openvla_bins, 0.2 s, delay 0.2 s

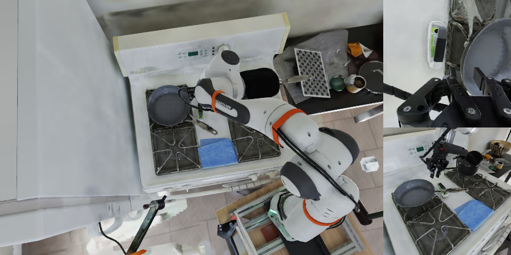R 15 -136 1189, -35 31 89, -91 10 -39, 35. Camera 1248, 0 -25 -97

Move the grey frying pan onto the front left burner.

128 128 128 128 128 128 101
